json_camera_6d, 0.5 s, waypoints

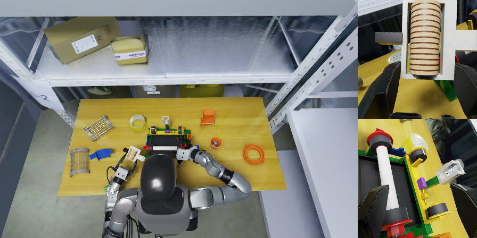R -11 127 979, -75 -30 59, 24 -95 -18, 64. L -236 194 986, 39 -80 46, 88 47 7, 53. Camera 1116, 2 -46 -89
{"right": {"position": [-0.011, 0.127, 0.979], "rotation": [-0.615, -0.006, -0.788, 0.240, -0.954, -0.180], "gripper": 0.064}, "left": {"position": [-0.236, 0.194, 0.986], "rotation": [0.273, -0.372, -0.887, 0.879, 0.471, 0.074], "gripper": 0.053}}

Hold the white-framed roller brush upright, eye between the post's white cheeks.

{"right": {"position": [-0.014, 0.129, 0.978], "rotation": [-0.609, 0.001, -0.793, 0.236, -0.954, -0.183], "gripper": 0.065}, "left": {"position": [-0.183, 0.163, 0.980], "rotation": [0.503, -0.139, -0.853, 0.622, 0.744, 0.245], "gripper": 0.011}}
